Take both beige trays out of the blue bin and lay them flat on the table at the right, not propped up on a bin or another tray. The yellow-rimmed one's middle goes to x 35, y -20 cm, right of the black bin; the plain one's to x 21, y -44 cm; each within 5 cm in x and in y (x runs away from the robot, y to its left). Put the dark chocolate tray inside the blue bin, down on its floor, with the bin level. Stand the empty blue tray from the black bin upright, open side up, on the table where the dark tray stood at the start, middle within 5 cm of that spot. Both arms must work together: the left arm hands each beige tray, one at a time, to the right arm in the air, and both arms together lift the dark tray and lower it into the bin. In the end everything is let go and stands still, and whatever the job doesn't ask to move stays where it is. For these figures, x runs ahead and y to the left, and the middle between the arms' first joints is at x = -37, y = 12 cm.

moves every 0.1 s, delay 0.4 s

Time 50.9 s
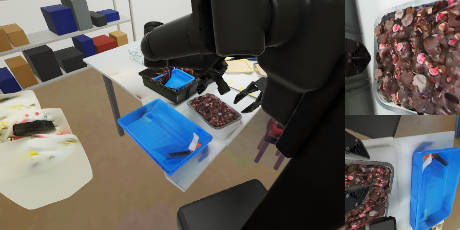C542 R574640416432572487451468581048e694578382 L537658467479591536415500448000e489565394

R503500497 L502504495
R503500497 L504502492
R502500498 L507502488e499508493
R502500498 L507503486e499508493
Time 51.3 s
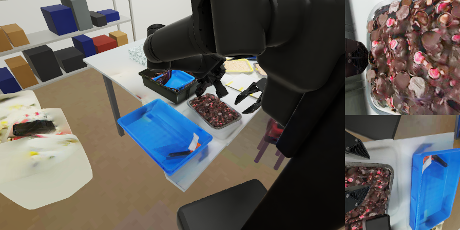C542 R574640414432572487451468581048e695577382 L536662468478591536415500448000e491567394

L507502486
R501501499 L506501489
L503497493
L501494495
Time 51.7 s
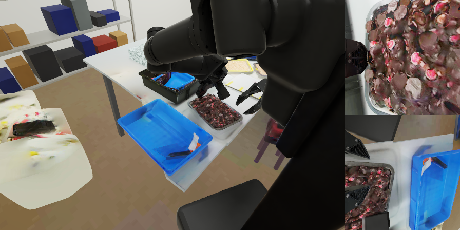C542 R575640413432572487451468581048e696576381 L538663465478591536415500448000e491568393

L499489498
L499484501500502500500
L499484501498506500540
L499485500497510499540
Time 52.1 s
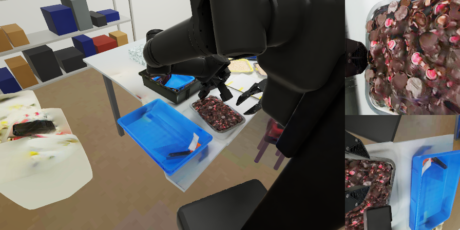C542 R575640413432572487451468581048e696575381 L540662462478591536415500448000e490569392

L499489500496514499540
L499492498495516500540
L498494497495517500540
L497495497495518500540
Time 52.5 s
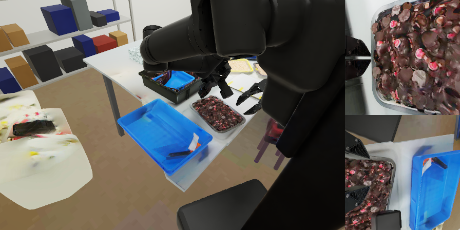C542 R575640413432572488451468581048e696575381 L541657461481592535412499453016e488566393

L496495497494518500525
L497495497494518500513
L497495498495518500500
L498495497494518500500e503488508
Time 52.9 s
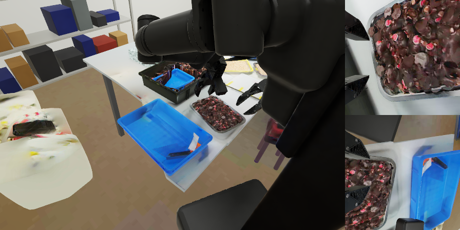C542 R575640413432572488451468581048e696575381 L542654458492595531402498480075e484558395

L498495497494518500500e505489509
L500494498495517499500
L499494498495518500500
L497496497494518500500
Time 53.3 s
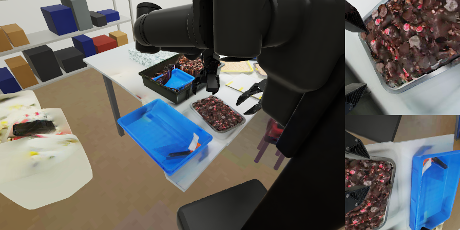C542 R575640413432572488451468581048e696575381 L542653456500597523400498507088e484552398

L497495497494518500500
L497495497495517500500
L498495497495518500500
L498495496494518500500
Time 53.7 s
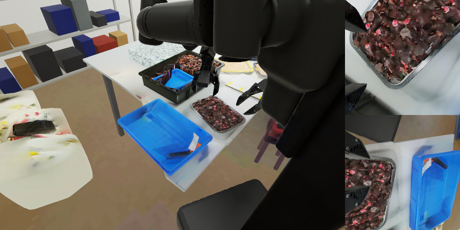C542 R575640413432572488451468581048e696575381 L543651454507599514406502533088e488547402

L498495496494518501500
L498495496494518501500
L499495496495516500500e511495507
L498496497496514500500e508496505
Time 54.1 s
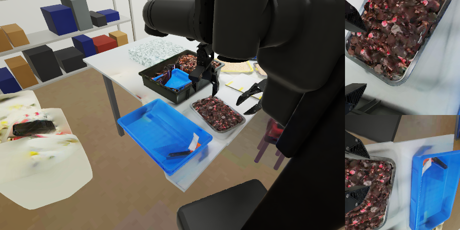C542 R575640413432572488451468581048e696575381 L544649452511599503418507557088e493542407

L501497496496511499500
L500497496496511500500
L498497497496512500500
L499497498497510500500
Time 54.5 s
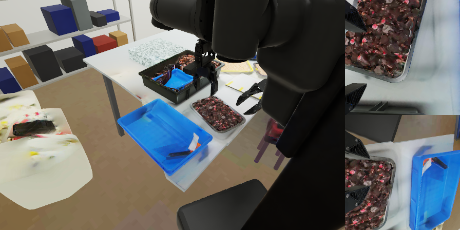C542 R575640413432572488451468581048e696575381 L543648450510599495432511573088e497539410

L498498499498506501500
L499499499e500503500
Le498505498
hold
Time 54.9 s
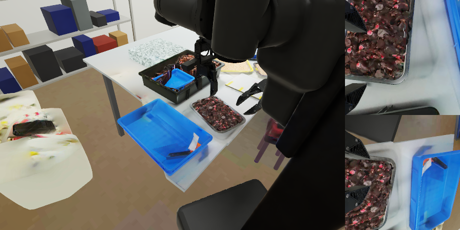C542 R575640413432572488451468581048e696575381 L544647449510599487445517582088e500537412

hold
L498499500
L498499500
hold
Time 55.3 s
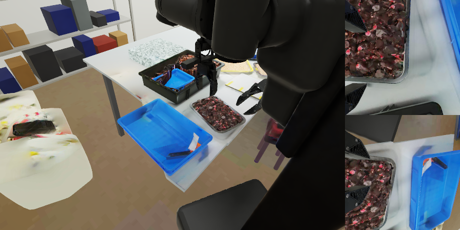C542 R575640413432572488451468581048e696575381 L544647449509599486448517584088e501537412

hold
hold
hold
R500502499 L500502500
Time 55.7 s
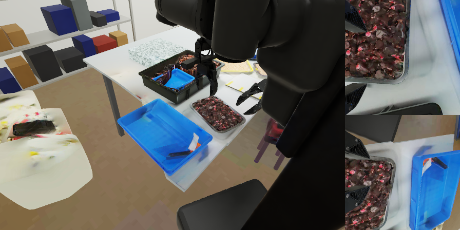C542 R575640413432572488451468581048e696575381 L544647448509598485448517584088e501537412

R499505499 L500505500
R499512497 L501511500
R497516497 L501515501500501500500
R496521495500501500500 L501520499
R496524495 L501523499e503520498
R496524495 L501523498e503521497
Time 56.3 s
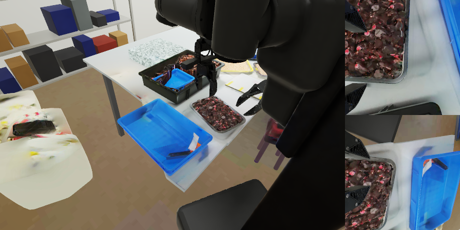C542 R575642413432572488451467581048e696576381 L544648449509599485448517584088e501538412

R497521497499501500500 L504520497499500499500
R497513499 L503513500
R498511501 L502511499
R497510502 L501510499
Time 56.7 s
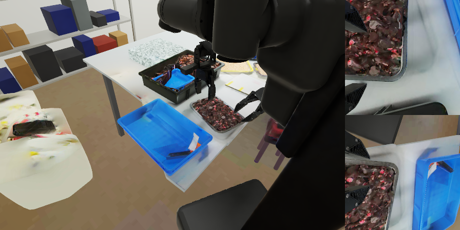C542 R574650410432572488451467581048e694578379 L543655449508599486449516584088e503543412

R498510502 L501510499
R498507502 L501507500e499511497
R498505503 L501506499e499511496
R498505503 L503506498
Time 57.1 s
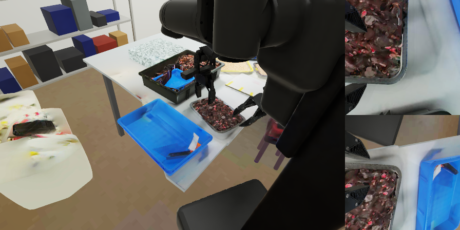C542 R573657410432572488452468581048e691581379 L544661449508599485449517584088e504547411

R498505503 L501506499
R498505503 L501505500
R498504503 L501505499
R498504502 L501505500
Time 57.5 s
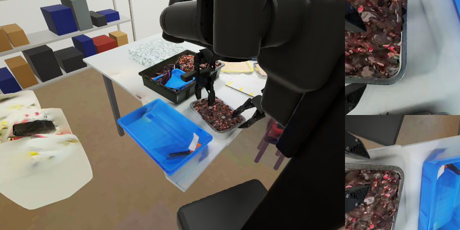C542 R573659410432572488452468581048e690582379 L544663449508599485449517585088e505550411

R499502502 L501503499
L501502499e498505498
Le498505498
L503501498
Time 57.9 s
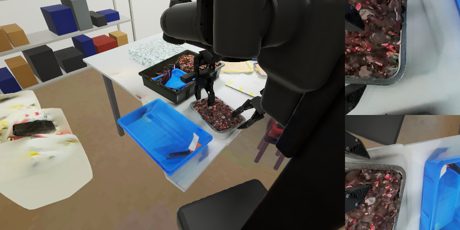C542 R572661411432572488452468581048e689583379 L544665449508599485449517584088e505552410

L502500499
hold
hold
hold
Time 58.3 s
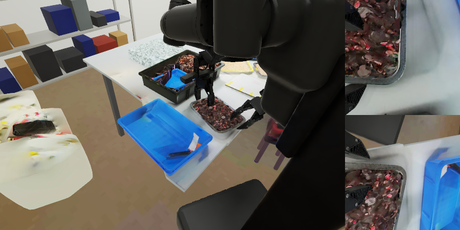C542 R572661411432572488452468581048e689583379 L543665449508599486449517585088e505553410

R499500501500501500491 L501500499500501499491
R499500502500501500491 L502500498500501500491
R498501504500500500493 L502500497500500500493
R497501505 L503500496
R497500505 L504501495
R497501505 L504501493
R498501505 L505501493e497508496
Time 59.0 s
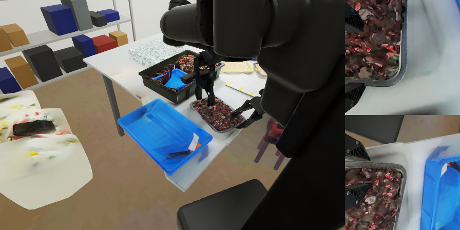C542 R572661412432572489452468582040e688584379 L544665448509599485450517585081e505553410

R499501505 L506502492e498509496
R500500505 L508501492
R500499505 L508500492
R500496505 L508498492
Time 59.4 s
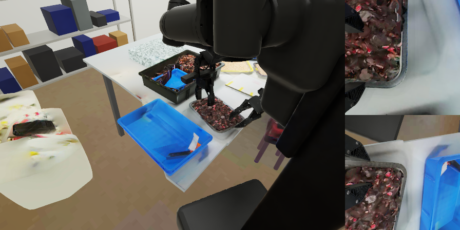C542 R571661413432572488452468581040e687584380 L543665449507599487449515585082e504553409

R500493505 L508495493
R499486505 L508488493
R499479506 L507482495
R499473507501501500500 L507476495
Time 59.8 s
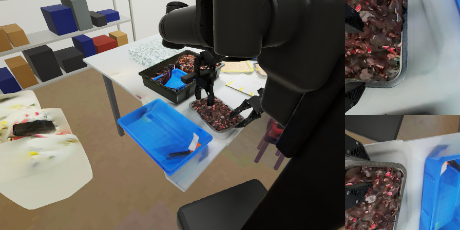C542 R571661412432572487451469581041e688584380 L544665448507599487449515585082e504554409

R498470507 L507473495500500499500
R498468507500501500500 L507470496
R498466506 L508469496
R498469507 L507473496
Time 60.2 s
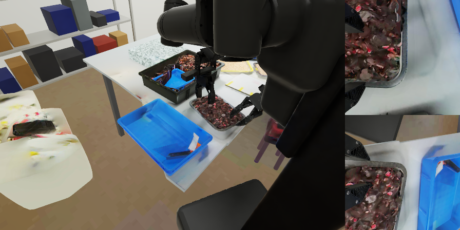C542 R571656412433573487451470582041e689583380 L544660448507599487449515585082e502552409

R498473506501501501500 L507477496500501498500
R498480506 L507483495
R497484506 L506488495e500485503
R498490505 L506494494e502488504
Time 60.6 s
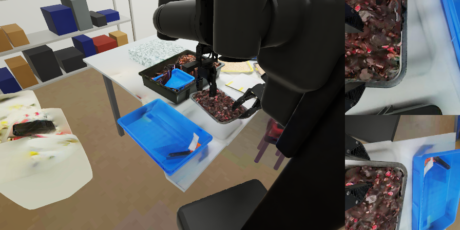C542 R571644412434573485451472582042e691581381 L544648448507599488448514585082e499546409

R498494506 L506498495
R498496506 L507500495
R498496506 L507500494
R498496506 L507500494
